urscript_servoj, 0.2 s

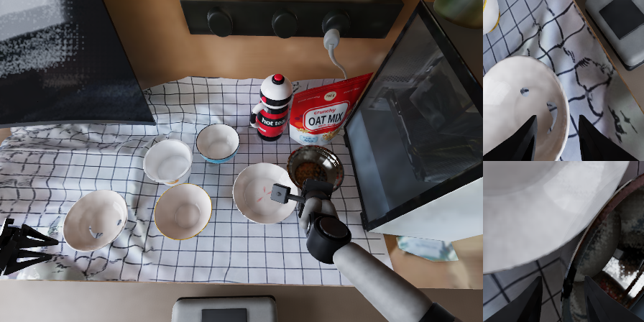R joints -11 54 -41 -108 -27 46 -24, 514 -287 49, 55 -15 -82, 80 -22 57, 33. L joints 11 67 8 -83 2 -68 -73, 370 349 117, 4 -65 -76, -78 45 -43, 34. Torso joints 668. Base. Camera 287 -94 661, 48 0 -88, -2 -100 -1
servoj([-0.1963, 0.9414, -0.7152, -1.8840, -0.4688, 0.8024, -0.4122]) # right
rq_move(162) # right
servoj([0.1980, 1.1626, 0.1330, -1.4524, 0.0276, -1.1914, -1.2819]) # left
rq_move(159) # left
set_torso([0.668])
set_base([0.000, 0.000, 0.0000])

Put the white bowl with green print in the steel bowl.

servoj([-0.1952, 0.9340, -0.7107, -1.8729, -0.4715, 0.7889, -0.4122]) # right
rq_move(255) # right
rq_move(160) # left
set_base([0.000, 0.000, 0.0002])
